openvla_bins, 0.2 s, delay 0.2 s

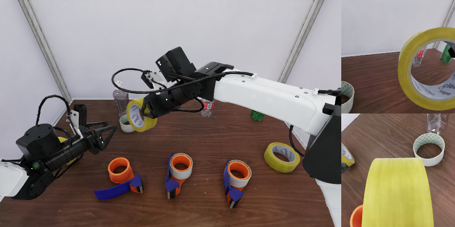R -70 -9 565, -65 30 70, 66 -24 71, 42. L -200 43 571, 63 -46 62, 76 20 -62, 54. Camera 575, 0 -77 -63

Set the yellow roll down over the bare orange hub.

128 129 129 128 128 128 78 128 128 128 128 128 128 147
